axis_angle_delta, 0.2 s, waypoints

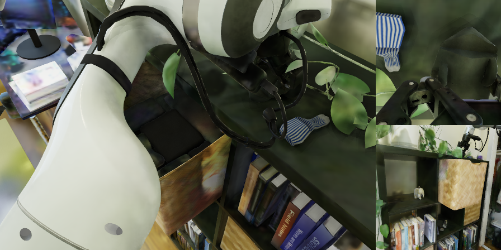R 713 -82 548, 42 -5 -90, 10 99 0, 62. Camera 300 -300 906, 43 50 -75, 75 -66 0

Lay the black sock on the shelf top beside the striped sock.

position: -1.3 0.6 -1.7; rotation: -0.10 -0.95 -0.29 1.8; gripper: 2.1
